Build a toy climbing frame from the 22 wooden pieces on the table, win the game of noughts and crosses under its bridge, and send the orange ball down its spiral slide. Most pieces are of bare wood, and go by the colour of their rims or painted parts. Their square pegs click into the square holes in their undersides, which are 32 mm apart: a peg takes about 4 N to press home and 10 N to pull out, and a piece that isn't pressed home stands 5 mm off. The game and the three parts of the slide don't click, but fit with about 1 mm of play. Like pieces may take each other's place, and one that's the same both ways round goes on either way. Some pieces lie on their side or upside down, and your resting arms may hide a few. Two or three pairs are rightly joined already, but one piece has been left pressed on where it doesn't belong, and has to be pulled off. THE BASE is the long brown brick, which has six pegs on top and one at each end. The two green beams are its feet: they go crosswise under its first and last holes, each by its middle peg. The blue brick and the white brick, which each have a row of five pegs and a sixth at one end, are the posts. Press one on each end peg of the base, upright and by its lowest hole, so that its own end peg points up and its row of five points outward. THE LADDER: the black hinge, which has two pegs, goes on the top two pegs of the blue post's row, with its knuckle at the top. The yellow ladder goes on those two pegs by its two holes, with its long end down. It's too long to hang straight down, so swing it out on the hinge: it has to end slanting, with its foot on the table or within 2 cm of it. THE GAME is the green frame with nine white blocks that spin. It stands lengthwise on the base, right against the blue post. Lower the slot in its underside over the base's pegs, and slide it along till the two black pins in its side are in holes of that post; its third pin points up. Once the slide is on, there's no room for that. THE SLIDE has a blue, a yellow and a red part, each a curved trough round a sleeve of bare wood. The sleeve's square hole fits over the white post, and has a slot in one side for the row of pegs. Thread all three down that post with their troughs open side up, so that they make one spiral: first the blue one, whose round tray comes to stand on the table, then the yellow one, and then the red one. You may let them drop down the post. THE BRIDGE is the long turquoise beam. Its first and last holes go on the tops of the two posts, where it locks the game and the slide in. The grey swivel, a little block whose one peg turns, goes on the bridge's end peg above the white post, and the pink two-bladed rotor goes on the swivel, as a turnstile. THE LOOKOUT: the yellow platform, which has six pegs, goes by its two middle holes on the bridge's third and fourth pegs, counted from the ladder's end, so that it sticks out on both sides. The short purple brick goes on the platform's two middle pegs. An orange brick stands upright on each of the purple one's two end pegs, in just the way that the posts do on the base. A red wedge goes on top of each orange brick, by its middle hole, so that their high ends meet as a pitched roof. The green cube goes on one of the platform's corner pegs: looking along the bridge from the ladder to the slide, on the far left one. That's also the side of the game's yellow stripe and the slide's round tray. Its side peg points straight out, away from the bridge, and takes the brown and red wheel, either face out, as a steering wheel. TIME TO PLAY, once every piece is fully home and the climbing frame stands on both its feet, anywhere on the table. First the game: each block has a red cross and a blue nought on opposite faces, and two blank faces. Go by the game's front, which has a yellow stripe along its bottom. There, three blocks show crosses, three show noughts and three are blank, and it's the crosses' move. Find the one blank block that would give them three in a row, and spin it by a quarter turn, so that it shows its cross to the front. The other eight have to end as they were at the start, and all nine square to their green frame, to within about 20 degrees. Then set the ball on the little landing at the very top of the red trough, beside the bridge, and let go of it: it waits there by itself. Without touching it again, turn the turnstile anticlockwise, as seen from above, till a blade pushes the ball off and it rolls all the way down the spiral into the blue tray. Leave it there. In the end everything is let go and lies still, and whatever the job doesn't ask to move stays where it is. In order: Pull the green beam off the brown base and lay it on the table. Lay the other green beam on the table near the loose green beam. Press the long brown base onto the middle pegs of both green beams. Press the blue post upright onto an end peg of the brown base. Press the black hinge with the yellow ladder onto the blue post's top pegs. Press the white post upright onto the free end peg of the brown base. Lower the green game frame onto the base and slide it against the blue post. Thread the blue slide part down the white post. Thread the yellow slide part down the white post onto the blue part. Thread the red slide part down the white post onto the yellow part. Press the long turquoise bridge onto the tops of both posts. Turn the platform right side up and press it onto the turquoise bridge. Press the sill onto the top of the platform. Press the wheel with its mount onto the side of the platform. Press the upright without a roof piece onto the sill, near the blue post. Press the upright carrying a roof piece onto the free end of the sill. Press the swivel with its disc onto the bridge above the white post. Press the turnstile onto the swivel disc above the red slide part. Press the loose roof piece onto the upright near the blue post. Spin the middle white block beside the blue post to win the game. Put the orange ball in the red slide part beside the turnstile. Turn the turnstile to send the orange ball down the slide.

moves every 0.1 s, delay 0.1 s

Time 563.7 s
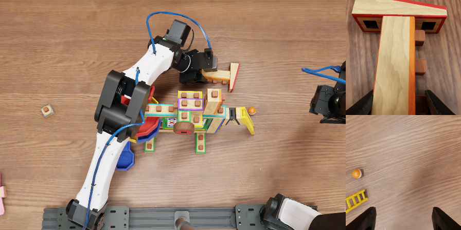C572 R594674312509596528595500469053 L528723355571571495493500400043

L504499498
L503499499
L503499500
L503498500
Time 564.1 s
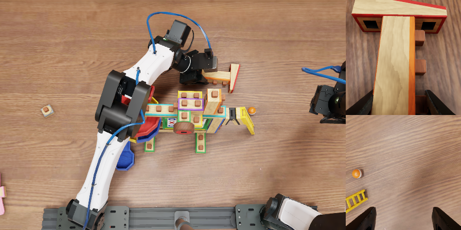C572 R594674312509596528595500469053 L528723354571570493492498400043

L502499500
hold
hold
hold
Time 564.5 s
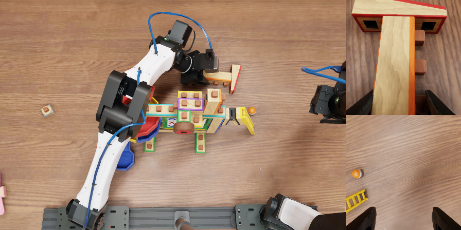C572 R594674312509596528595500469053 L529723354571570493491498400043

hold
L499499501501499500521
L500499501501499500521
L499499500500499500518
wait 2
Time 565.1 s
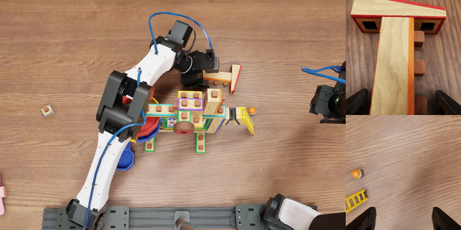C572 R594674312509596528595500469053 L529723354571570492491498400062

hold
R495501509499494500500 L489487503
R490502518498488500500 L481474507501498500500
R487503523498484500500 L478465508503498499500
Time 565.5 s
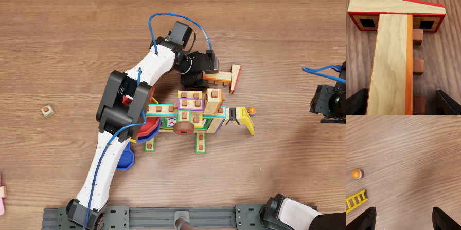C572 R594673313509595529596500470053 L529724353570571491491497400062

R483509524496481501500 L469457515505494499500
R481509524497479501500 L463453517504491501500
R480509523497480501500 L463458515502490503500
R479510522497479501500 L461464513500487504500
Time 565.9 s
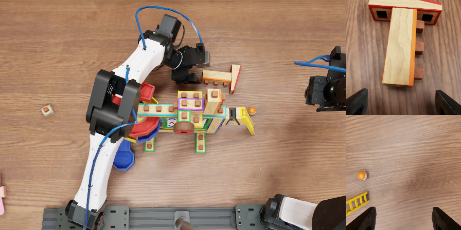C572 R591674320505596528599498486053 L520716355570572495497496400062

R478510523497478501500 L459468511498485505500
R479511522497479501500 L460470509497484505500
R477512522497479501500 L459468510498482505500
R476512522498478501500 L457467508498481505500
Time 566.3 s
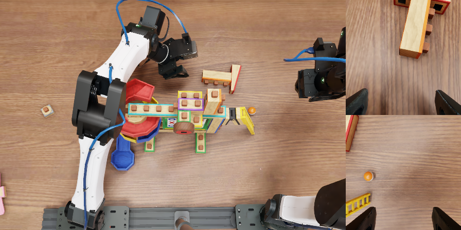C572 R586676327501597526600498506053 L508710358566575502511493401062

R476512520498479501500 L460469506498482504500
R476513519498479501500 L459470505497482504500
R474514519497479501500 L457471502496481505500
R475514517497480501500 L460474501497482504500
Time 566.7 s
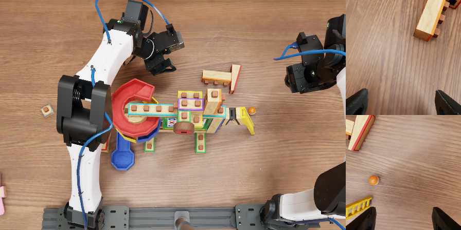C572 R581678332497597525597497522053 L498704359562578509526491404062

R474515517497480501500 L459473500498481504500
R473516517498479501500 L457472498497480504500
R474515516498481502500 L461474497497482504500
R472517515497480502514 L459474496497481504500
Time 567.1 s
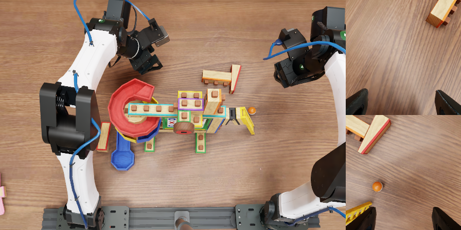C572 R575681338494597523592497540053 L486699358557581516543487410062

R470517516497478502514 L457475493497480504500
R472517513498480502507 L462478493498482504500
R471519511497480502500 L460476491498481504500
R469519513498479502500 L459477488497480504500
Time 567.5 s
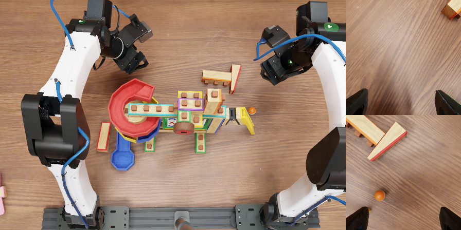C572 R568684343489597520581497558066 L474693356549584523560486421062

R471518512498481502500 L463479489497482503500
R469520510497479502500 L461479488498481504500
R467521511497478502500 L460480485497480504500
R469520509498481502500 L464482485497482503500
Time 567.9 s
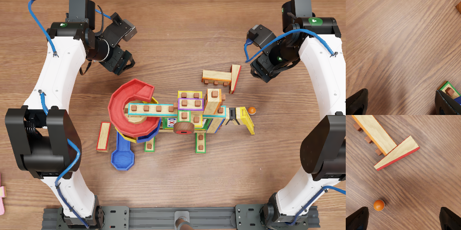C572 R561688347486597518570497572066 L463688353542586527573485433062

R467523506497480502500 L463481485498480503500
R466523507497478502500 L462481481498479504500
R469521506498481502500 L467484482498482504500
R467524504497480503500 L465482481498480504500
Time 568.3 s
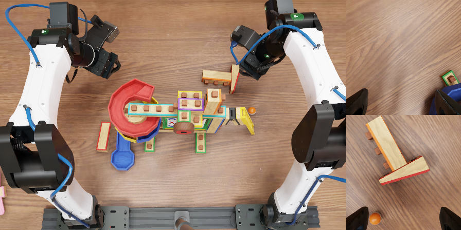C572 R552693351483597514555497584066 L453684348535588531584485448062

R464525505497478503500 L463484477497479504500
R468523504497481503500 L467487480498481503500
R466526501497480502500 L466486478498480504500
R465526501498478503500 L466486474498479504500
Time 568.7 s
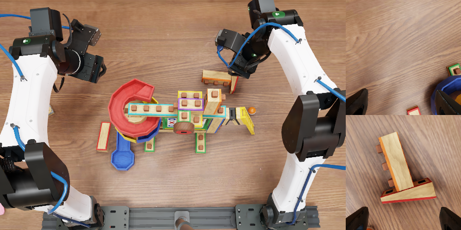C572 R544698353480597510539498592066 L444681342526590534592486464062

R469522500498482503500 L471488478498482503500
R468525498497481502500 L469487476498480504500
R468526497497480502500 L468488471497478504500
R472523497497483502500 L472490474498481504500
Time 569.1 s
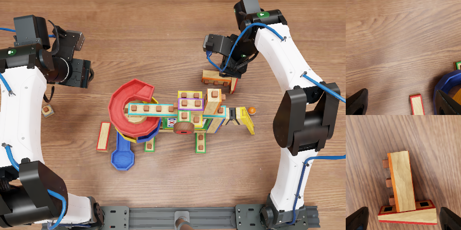C572 R538702354478597508524498597066 L437678336519591536597488479062

R480527494497489502500 L472488473499480505500
R487529495497494501500 L471490469497479505500
R491528492496497501500 L475493473497482504500
R492528485492497500500 L476493475498482504500
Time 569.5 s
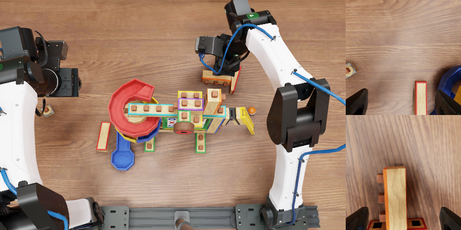C572 R532705357476597509513494599066 L429676326509593535600491500062

R493526484492497500500 L479495474497483504500
R493523485492497500500 L480496473496483504500
R493521485493497500500 L484495481498487504500
R493521485493498500500 L485496483498489504500
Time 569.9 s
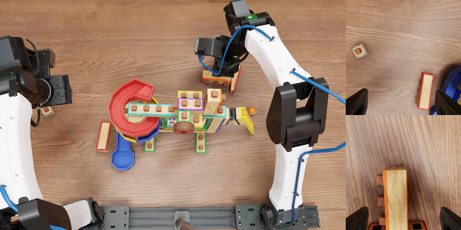C572 R532707357476597509513494599066 L424675320502594533599493514062

R493521485493498500500 L486497483498490504500
R494517488494498501500 L487497482498490504500
R496511493496499501500 L488496483499491504500
R498504497 L489496484499491503500
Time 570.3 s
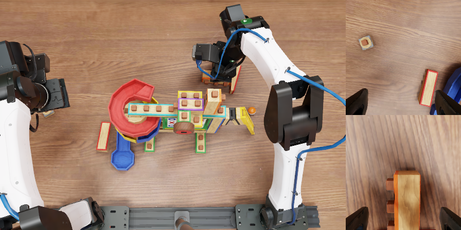C572 R531711354477597503511499599066 L422675316498595532598495521062

L489496485498492503500
L489497486498492503500
L489497487499492503500
L491496489499494503500
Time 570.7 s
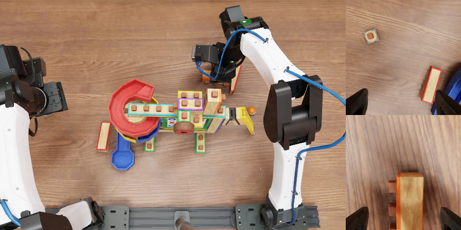C572 R530712353476597502511500599066 L421675314496595531596496526062

L492496491499495503500
L493497493499496502500
L494496493500496502500
L494496494500497502500
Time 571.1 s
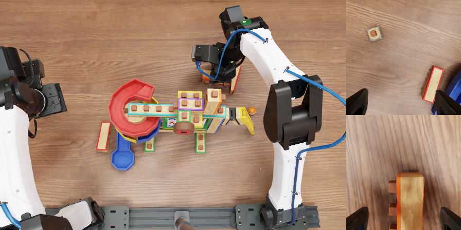C572 R530712353476597502511501599066 L420675313494595530596497529062

L494496494500497502500
L495497495500497502500
L497498497
L498499498
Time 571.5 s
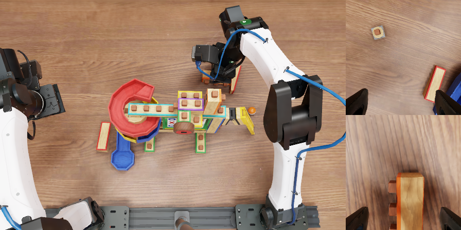C572 R530712353476597502511501599066 L419674311492595530595498531062

hold
hold
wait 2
R497509501
R495517503
